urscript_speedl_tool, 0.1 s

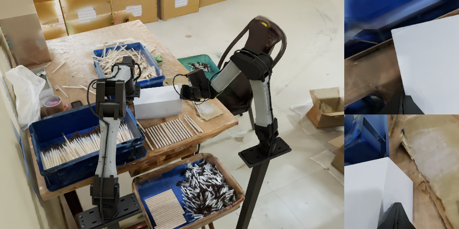R 46 906 1158, -50 58 65, 86 43 28, 0. L -198 905 1110, -1 94 34, 100 1 -1, 0. Camera 981, 0 67 74, 100 0 0

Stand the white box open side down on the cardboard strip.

speedl(in_tool([-0.020, -0.024, -0.006, 0.05, -0.03, -0.03]), a=5) # right
rq_move(255) # right
speedl(in_tool([0.001, 0.043, 0.001, -0.13, 0.07, 0.02]), a=5) # left
rq_move(255) # left
